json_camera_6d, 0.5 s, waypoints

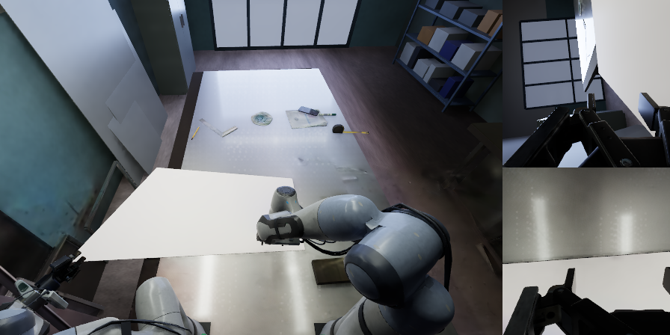R 94 346 1061, -9 77 64, -100 -5 -8, 88. L -750 389 1031, 42 -57 70, -9 74 66, 49. Camera 1109, -1 -68 -73
{"right": {"position": [0.094, 0.346, 1.061], "rotation": [0.023, 0.641, -0.767, -0.996, -0.055, -0.076], "gripper": 0.088}, "left": {"position": [-0.750, 0.389, 1.031], "rotation": [0.902, 0.341, -0.266, -0.086, 0.744, 0.662], "gripper": 0.049}}

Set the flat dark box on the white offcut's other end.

{"right": {"position": [0.222, 0.350, 1.033], "rotation": [0.047, 0.599, -0.799, -0.986, -0.103, -0.135], "gripper": 0.088}, "left": {"position": [-0.534, 0.328, 1.042], "rotation": [0.732, 0.524, -0.436, -0.285, 0.817, 0.502], "gripper": 0.049}}
